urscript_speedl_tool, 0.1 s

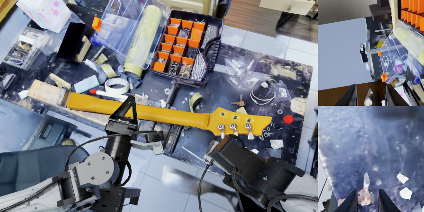R 152 670 65, 1 97 26, 51 -22 83, 22. L -119 506 197, 23 5 97, -15 99 -2, 30. Camera 721, -9 93 35, 100 10 0

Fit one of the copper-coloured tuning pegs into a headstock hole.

speedl(in_tool([0.000, 0.000, 0.000, -0.02, 0.01, 0.02]), a=5) # right
rq_move(197) # right
speedl(in_tool([0.005, -0.001, 0.002, 0.00, 0.00, 0.00]), a=5) # left
rq_move(177) # left
